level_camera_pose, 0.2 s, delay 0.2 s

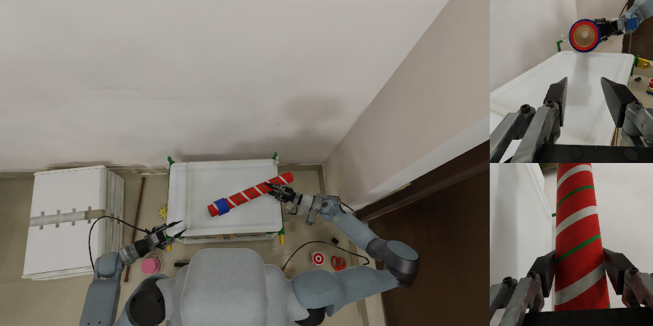R 112 1164 354, -93 -4 36, 10 -98 18, 50. L -235 1137 180, 85 12 51, 50 12 -86, 37. Camera 1568, 1 93 37, 100 -2 0
R528791338407496536510402518050 L441784295585512551550512414037

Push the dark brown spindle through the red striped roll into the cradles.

R528791339407496536511402518009 L432791290578524558558508419036
